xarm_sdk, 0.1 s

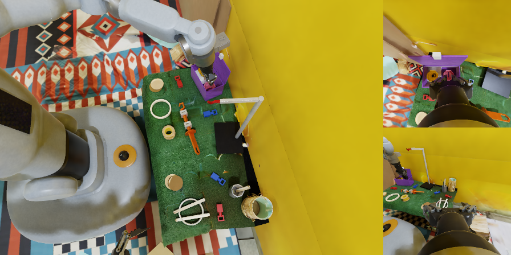R 311 -328 177, 81 20 -55, 26 -96 4, 102. L 595 220 56, 21 5 -98, 25 -97 0, 17. Camera 422 -247 848, 7 34 -94, 98 -19 0
right.set_servo_cartesian([311.3, -328.5, 176.6, 176.3, -56.3, 18.4])
right.set_gripper_position(850)
left.set_servo_cartesian([594.8, 220.1, 56.1, 179.9, -12.3, 14.6])
left.set_gripper_position(143)

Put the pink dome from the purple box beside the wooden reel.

left.set_servo_cartesian([593.3, 219.5, 44.2, 179.9, -12.0, 14.7])
left.set_gripper_position(167)
